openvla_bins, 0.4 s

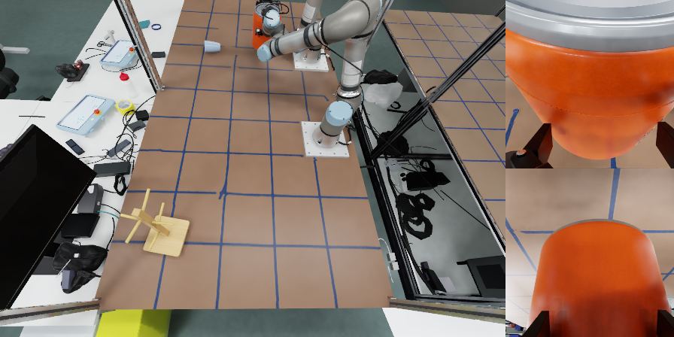R 86 -977 1419, -4 97 24, 100 3 4, 89. L 86 -837 1348, -3 -33 94, 100 2 4, 89. Camera 1010, 5 -48 -88

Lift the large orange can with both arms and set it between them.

127 144 119 128 128 128 253 127 144 119 128 128 128 255
